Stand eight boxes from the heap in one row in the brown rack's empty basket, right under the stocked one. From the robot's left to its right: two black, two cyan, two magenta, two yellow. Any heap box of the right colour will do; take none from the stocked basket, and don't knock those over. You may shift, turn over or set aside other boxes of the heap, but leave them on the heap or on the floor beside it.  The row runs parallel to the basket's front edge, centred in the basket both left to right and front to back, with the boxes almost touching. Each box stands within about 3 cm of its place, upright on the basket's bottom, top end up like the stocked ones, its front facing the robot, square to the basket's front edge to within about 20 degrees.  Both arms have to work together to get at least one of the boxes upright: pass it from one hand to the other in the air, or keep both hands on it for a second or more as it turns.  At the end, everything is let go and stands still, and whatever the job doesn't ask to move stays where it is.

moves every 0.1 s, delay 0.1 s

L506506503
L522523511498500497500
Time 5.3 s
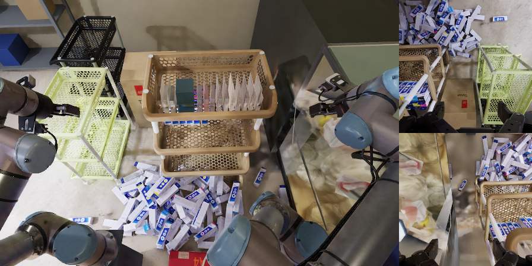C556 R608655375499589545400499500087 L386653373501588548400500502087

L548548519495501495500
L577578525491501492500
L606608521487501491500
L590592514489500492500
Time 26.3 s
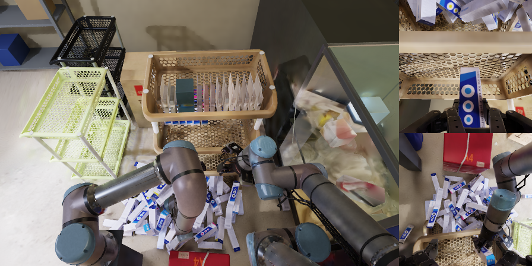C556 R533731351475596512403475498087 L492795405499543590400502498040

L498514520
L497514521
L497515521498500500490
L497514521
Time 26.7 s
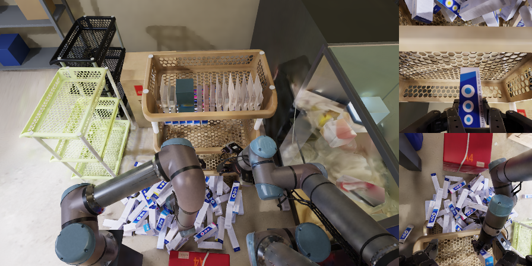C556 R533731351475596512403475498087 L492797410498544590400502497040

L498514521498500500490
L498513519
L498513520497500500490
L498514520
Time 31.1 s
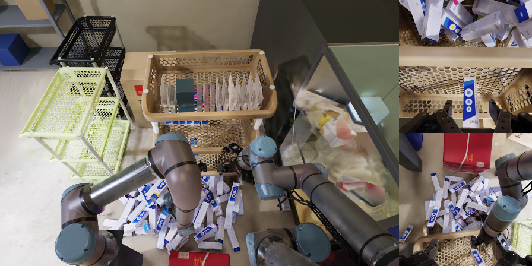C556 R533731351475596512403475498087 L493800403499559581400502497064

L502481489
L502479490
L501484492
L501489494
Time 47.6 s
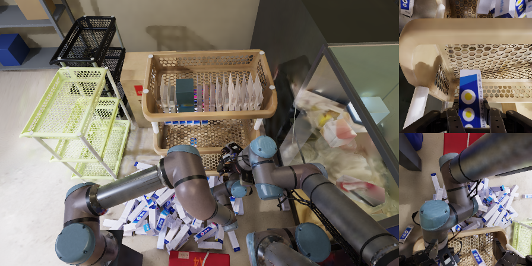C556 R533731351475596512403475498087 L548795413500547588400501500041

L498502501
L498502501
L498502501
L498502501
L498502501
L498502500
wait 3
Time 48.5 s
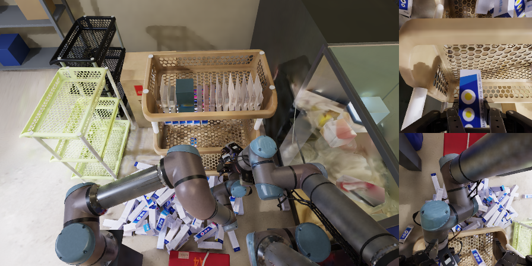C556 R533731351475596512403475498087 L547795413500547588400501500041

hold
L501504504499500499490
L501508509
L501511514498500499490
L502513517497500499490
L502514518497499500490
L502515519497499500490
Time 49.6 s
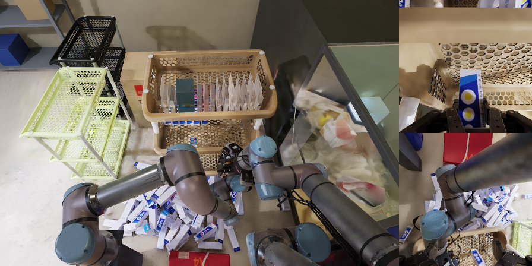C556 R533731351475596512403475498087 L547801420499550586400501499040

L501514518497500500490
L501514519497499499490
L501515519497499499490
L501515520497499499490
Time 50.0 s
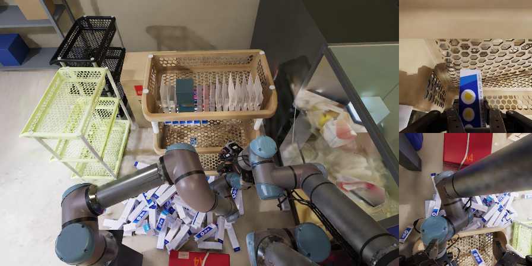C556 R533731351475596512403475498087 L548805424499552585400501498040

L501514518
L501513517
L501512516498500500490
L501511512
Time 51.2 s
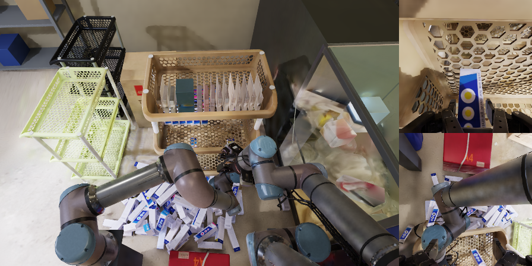C556 R533731351475596512403475498087 L548811431499555583400502498052

L501498488500500500512
L501496483500500500512
L503494479500500500512
L503492477
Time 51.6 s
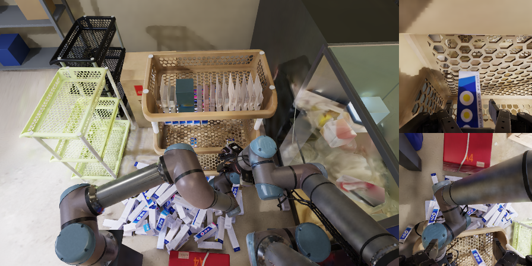C556 R533731351475596512403475498087 L547811429499555583400502498064

L503493479
L502492479
L501491479
L500490479
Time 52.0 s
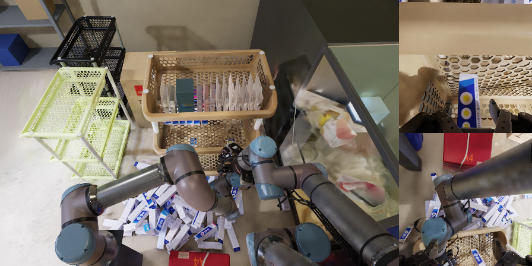C556 R533731351475596512403475498087 L547810424499555583400501497064

L500490478
L499489477
L499489478
L499489478
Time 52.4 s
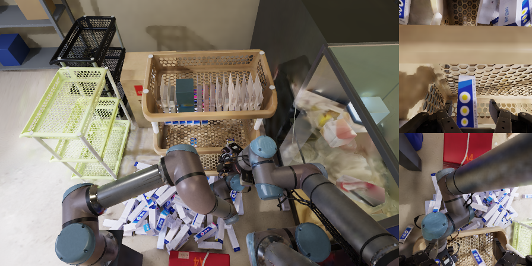C556 R533731351475596512403475498087 L547808419499555583400501497064

L499489478499500500500
L499488477
L499488477
L499488477
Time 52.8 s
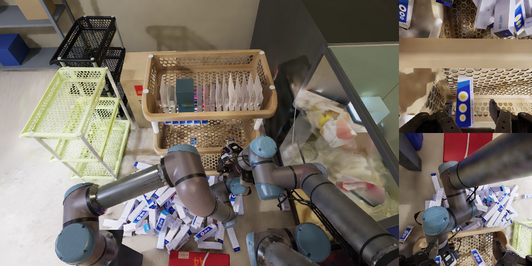C556 R533731351475596512403475498087 L546806413498556583400501497064

L499488477
L499491482
L499489483
L499487484
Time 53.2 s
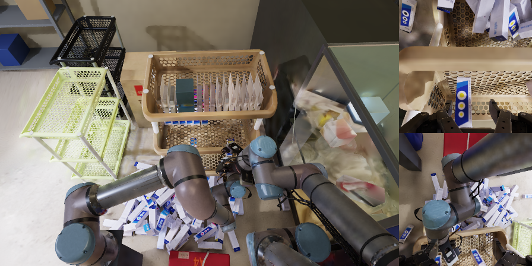C556 R533731351475596512403475498087 L545804408498556583400501497064

L499485483
L499484484
L499481485
L500479487
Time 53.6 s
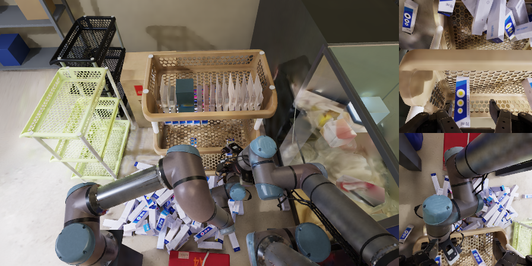C556 R533731351475596512403475498087 L544801404498556583400501497064

L500477488501501499500
L500476489
L500478490
L500483493
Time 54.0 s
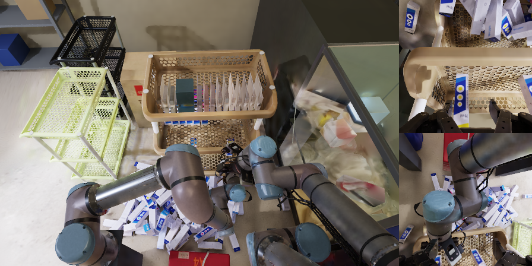C556 R533731351475596512403475498087 L544797402499556583400501498064

L501488495
L501493497
L502495498
L502497499
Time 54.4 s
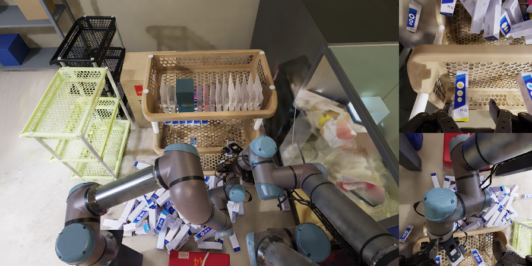C556 R533731351475596512403475498087 L543794400499556583400502498064

L502497499
L502497500
L502498500
L502498500
L502498500
L502498500
L502498500
L502498500
L501498500
L501498499
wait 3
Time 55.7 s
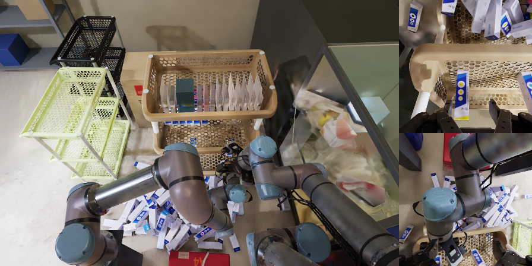C556 R533731351475596512403475498087 L544793400500555583400502498064

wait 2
L492505497499499501500
L471517489494497502500
L439533476488494503500
L401547460481490504500
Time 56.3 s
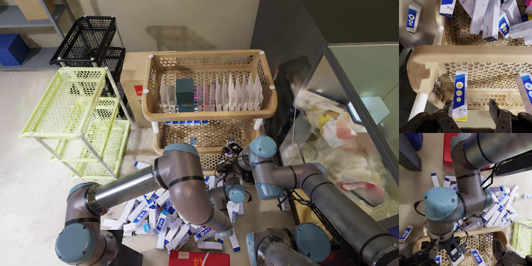C556 R533731351475596512403475498087 L541794399499557582400501497064

L411541464483491504500
L383544451479487505500
L409531462484490504500
L381532447481485506500
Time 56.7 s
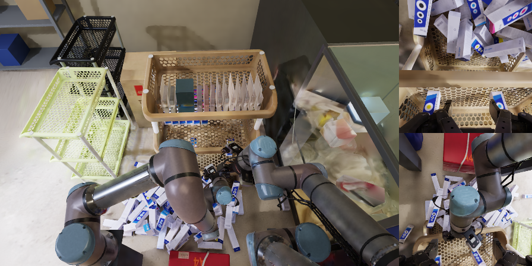C556 R533731351475596512403475498087 L519805391490568573401496490064

L408522459485488505500
L382521445483484507500
L368515437482481508500
L392510447485484506500
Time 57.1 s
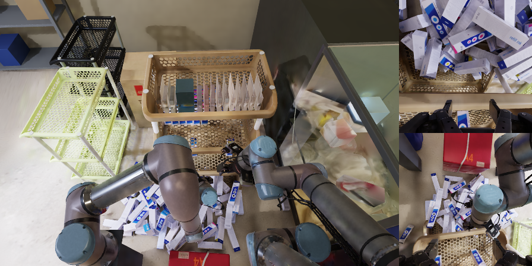C556 R533731351475596512403475498087 L493811380479576561403489480064

L393505447486484507500
L415501457489487506500
L439500469492491504500
L461499481495494503500
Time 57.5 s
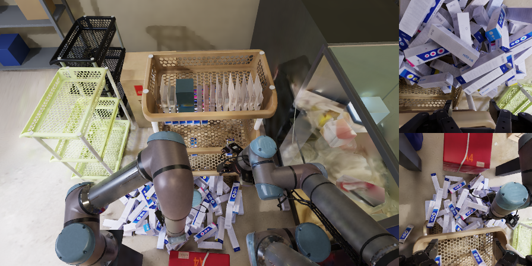C556 R533731351475596512403475498087 L467813368467581548407481469064

L479500490498496501500
L490500495
L495500498
L498500499
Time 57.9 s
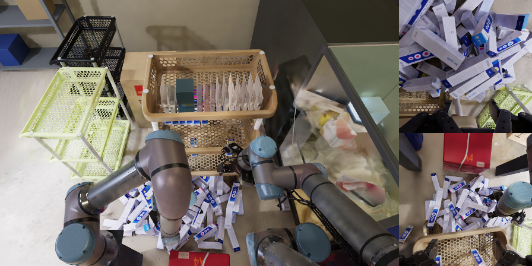C556 R533731351475596512403475498087 L460813365464582544409478466064

hold
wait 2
L497501501499500500500
L486503505497498501500
L469506510494495501500
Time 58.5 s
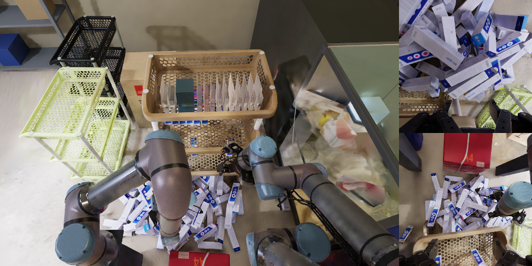C556 R533731351475596512403475498087 L459813365463582544409478465064

L448510515491492501500
L427513518488488501500
L407517517485485501500
L391519513482483499500
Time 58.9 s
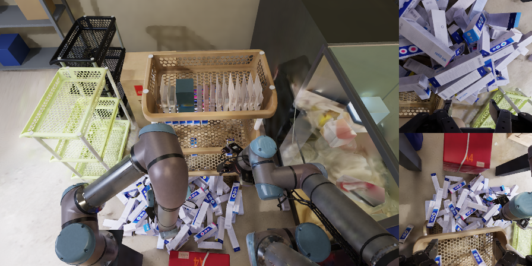C556 R533731351475596512403475498087 L449815368460584536411475461064

L379520506480481497500
L372520496479480494500
L400516493484484495500
L400515484484484493500
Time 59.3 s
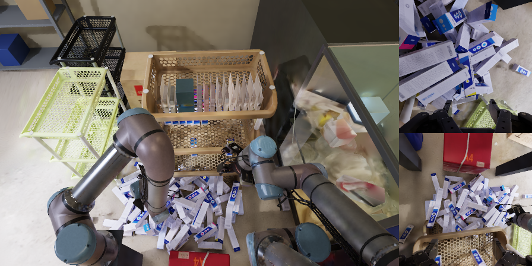C556 R533731351475596512403475498087 L422819372457589516417469453064

L400515475485483491500
L395516466485482488500
L394515457486481486500
L400514451487481484500
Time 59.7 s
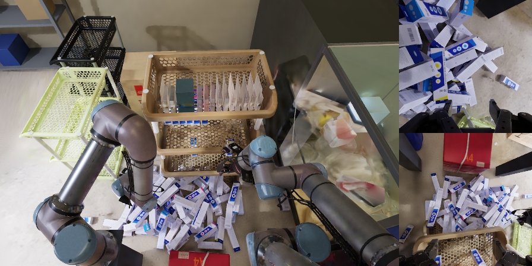C556 R533731351475596512403475498087 L397823368462593499423468446064

L411512447490482484500
L424511448492484484500
L438509452495486486500
L452507459496489488500
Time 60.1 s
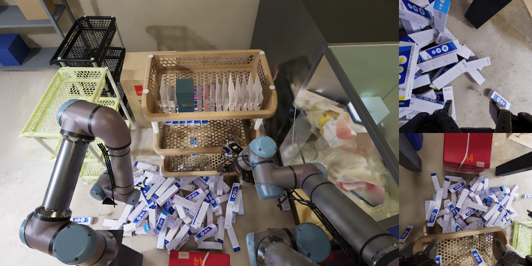C556 R533731351475596512403475498087 L374826357476596485428471437064

L466505469498492491500
L479503479499495494500
L488502487499497497500
L494501493
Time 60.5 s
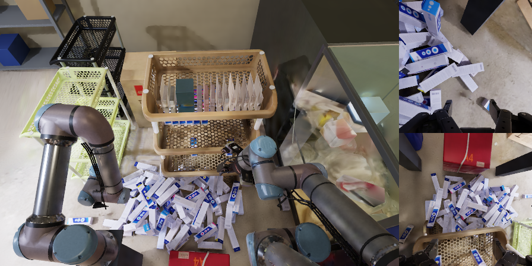C556 R533731351475596512403475498087 L365827350485597481430476433064

L497501496
L498501497
L499501498
hold
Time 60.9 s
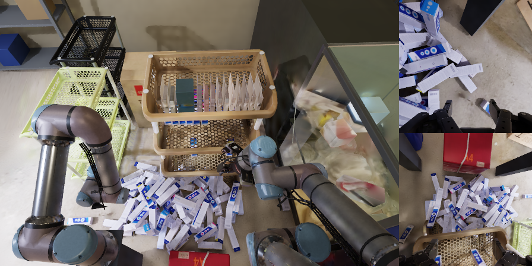C556 R533731351475596512403475498087 L364827348486597480431476432064

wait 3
L499504500
L495512502499497498500
L490524505497494495500
L482538508496490492500
L473552511494486488500
L463564513494482484500
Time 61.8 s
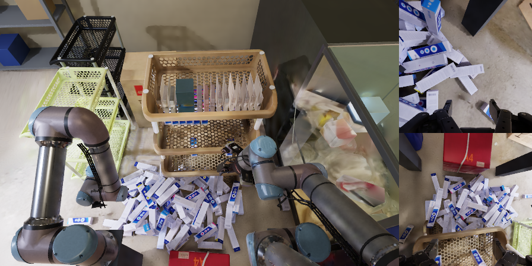C556 R533731351475596512403475498087 L361832349490597477433477429064

L452574514494478481500
L440580512495475478500
L429583509497472476500
L418582502499470475500
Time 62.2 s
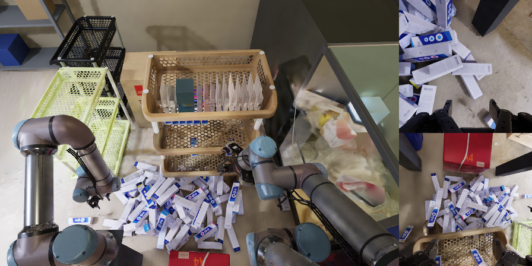C556 R533731351475596512403475498087 L351849353509595472443481420064

L410579495502468474500
L404574485504467474500
L402567476507467475500
L403559467509467477500
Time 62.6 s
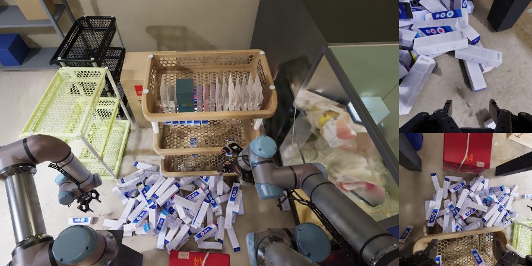C556 R533731351475596512403475498087 L331869353536591477463491408064

L408550461510469480500
L416541457511471483500
L428533457510475486500
L441525461509479489500
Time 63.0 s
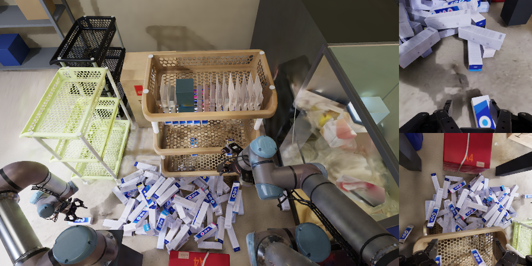C556 R533731351475596512403475498087 L308882346555583495487502401064

L458517470507485492500
L473511480505490495500
L485506488503494497500
L492503494502497499500
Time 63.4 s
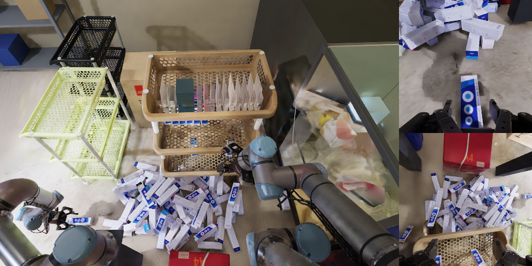C556 R533731351475596512403475498087 L296886338561579508502509400064

L496501497
L498501499
hold
hold
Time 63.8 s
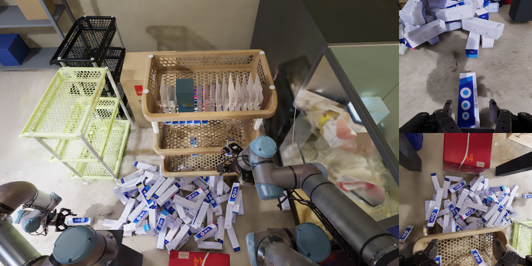C556 R533731351475596512403475498087 L295887337562578510504510401064

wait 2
L503504502498500500500
L507508503495500500500
L511512505493500501500
L513514506492501501500
L514516505493500501500
L514517504495500501500
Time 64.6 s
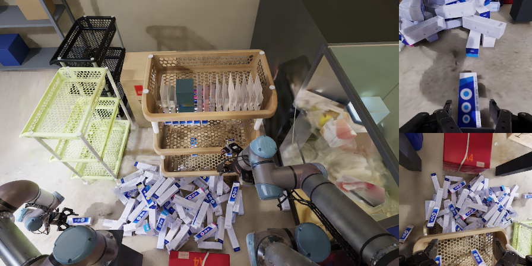C556 R533731351475596512403475498087 L297889338561579507504505400064

L514518503497500500500
L514518503
L512515502498500500500
L512514502
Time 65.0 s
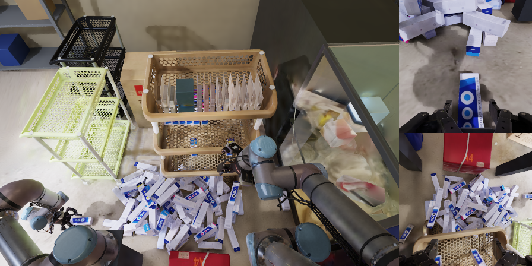C556 R533731351475596512403475498087 L300894339561579504504502400064

L511513502
L508510502499500500460
L506508501500501500460
L504505501500501500460
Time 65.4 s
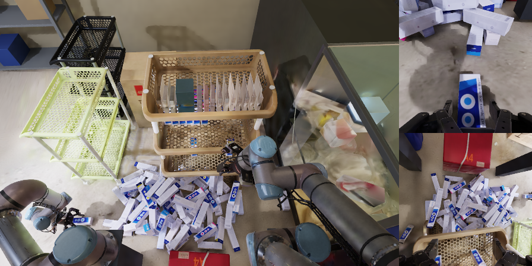C556 R533731351475596512403475498087 L303897339561579504504501400064

L503503501
L502501501500500500460
L501499499500500500460
L501499499500500500460
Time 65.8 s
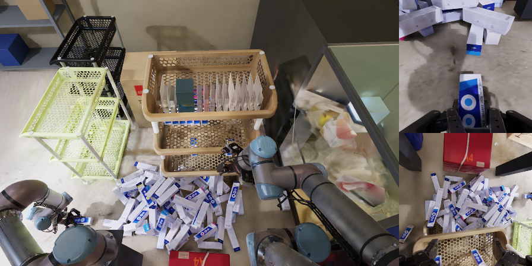C556 R533731351475596512403475498087 L303898339561579503504501400041

L501499499500500500460
L501493499
L501487499
L500481500
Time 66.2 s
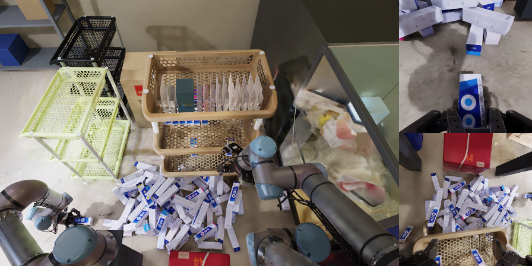C556 R533731351475596512403475498087 L304897339561579503504501400041

L498477501
L499475501
L499475501
L499480501
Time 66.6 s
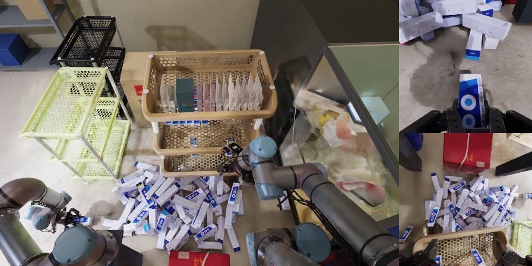C556 R533731351475596512403475498087 L304893339561579503504501400041

L499486501
L499492501
L499495501
L499497501
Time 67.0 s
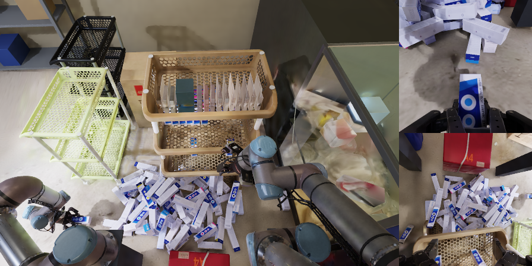C556 R533731351475596512403475498087 L304889339561579503504501400041

L499498501
L498498501
L498498501
L499498501
L499498501
L499498501
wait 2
L501498503500501501490
L508494509499504503490
L517488519498508505490
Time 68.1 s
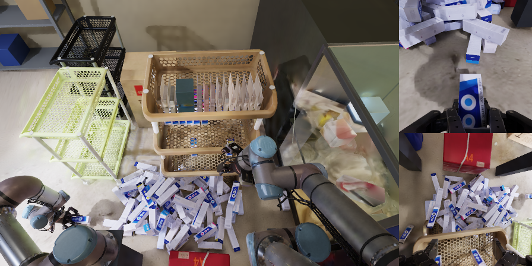C556 R533731351475596512403475498087 L304888339561579503504501400041

L529479530497513509490
L542469541496517513490
L555459548496521517490
L567448552497525520490
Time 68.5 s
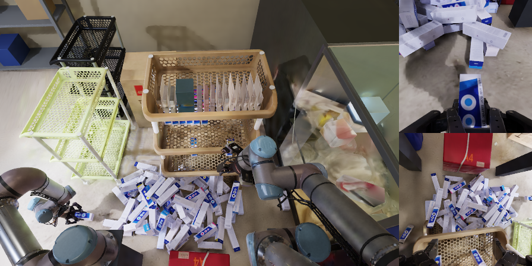C556 R533731351475596512403475498087 L310884345555583496494499400041

L577437552498527523490
L585427548500529525490
L590418542503529526490
L570435529503522520490
